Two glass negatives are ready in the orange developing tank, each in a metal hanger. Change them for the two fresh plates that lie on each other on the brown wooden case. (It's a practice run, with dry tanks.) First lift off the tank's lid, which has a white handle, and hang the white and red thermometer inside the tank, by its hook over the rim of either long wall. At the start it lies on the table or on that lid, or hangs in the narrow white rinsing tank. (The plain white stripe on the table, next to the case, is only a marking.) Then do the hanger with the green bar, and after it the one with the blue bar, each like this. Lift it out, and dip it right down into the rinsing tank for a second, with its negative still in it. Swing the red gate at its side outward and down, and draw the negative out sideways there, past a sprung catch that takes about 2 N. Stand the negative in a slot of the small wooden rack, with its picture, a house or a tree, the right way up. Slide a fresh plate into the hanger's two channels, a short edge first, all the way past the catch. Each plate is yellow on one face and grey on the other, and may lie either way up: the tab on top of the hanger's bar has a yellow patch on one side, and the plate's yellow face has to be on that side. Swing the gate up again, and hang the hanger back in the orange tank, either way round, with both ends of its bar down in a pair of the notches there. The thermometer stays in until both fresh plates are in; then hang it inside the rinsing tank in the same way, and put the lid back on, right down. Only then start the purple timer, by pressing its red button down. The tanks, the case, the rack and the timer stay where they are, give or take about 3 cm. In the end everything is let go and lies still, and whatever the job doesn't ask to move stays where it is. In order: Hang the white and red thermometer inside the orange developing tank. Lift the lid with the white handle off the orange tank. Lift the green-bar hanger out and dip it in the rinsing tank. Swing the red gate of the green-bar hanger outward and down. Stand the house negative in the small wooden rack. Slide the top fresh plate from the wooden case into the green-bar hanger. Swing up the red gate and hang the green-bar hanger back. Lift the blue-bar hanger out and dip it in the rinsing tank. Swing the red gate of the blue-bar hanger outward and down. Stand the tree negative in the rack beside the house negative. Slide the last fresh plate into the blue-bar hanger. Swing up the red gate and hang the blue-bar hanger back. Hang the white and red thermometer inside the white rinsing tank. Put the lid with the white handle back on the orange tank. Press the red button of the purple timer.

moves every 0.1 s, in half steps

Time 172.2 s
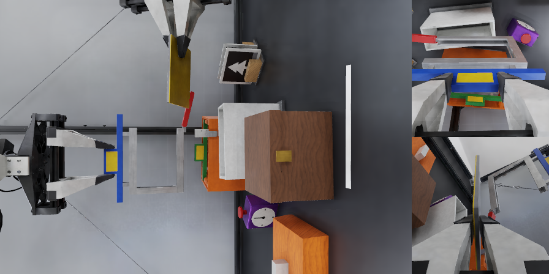C510 R398508279486503401456410503004 L382484241501600501499501400039

R472462552501500458498
R473468544501500458498
R472474530501502460498
R471478516501500460498
